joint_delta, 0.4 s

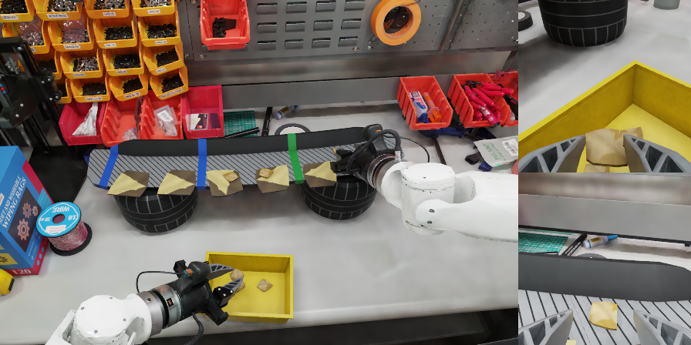R joints 21 -48 -17 -113 127 6 -61, 593 -67 194, 88 10 -47, 11 -99 0, 40. L joints 56 14 -31 -114 -71 -7 -40, 387 219 77, 45 -76 -47, -86 -52 0, 25. Camera -2 226 849, 65 -10 -76, -15 -99 0

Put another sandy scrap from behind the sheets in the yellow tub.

R493493496513493498507501 L501499497499499502501515
